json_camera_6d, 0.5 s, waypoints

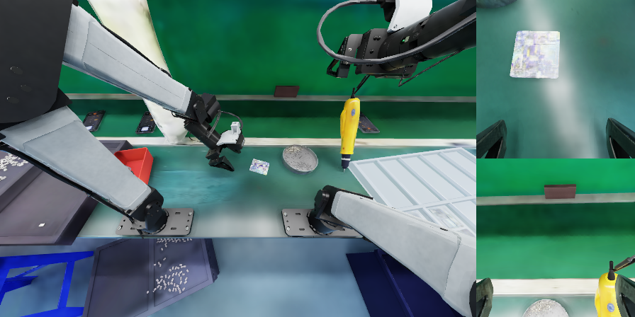R 272 -214 317, -2 -31 95, 100 0 3, 98. L -13 2 476, 65 59 48, -27 77 -57, 80. Camera 425, 0 -61 -80
{"right": {"position": [0.272, -0.214, 0.317], "rotation": [0.011, -0.950, -0.311, 1.000, 0.002, 0.027], "gripper": 0.098}, "left": {"position": [-0.013, 0.002, 0.476], "rotation": [0.706, -0.242, -0.666, -0.275, 0.773, -0.572], "gripper": 0.080}}

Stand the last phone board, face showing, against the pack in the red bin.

{"right": {"position": [0.272, -0.214, 0.317], "rotation": [0.010, -0.950, -0.312, 1.000, 0.002, 0.027], "gripper": 0.098}, "left": {"position": [0.049, 0.002, 0.488], "rotation": [0.540, -0.352, -0.764, -0.336, 0.742, -0.580], "gripper": 0.080}}
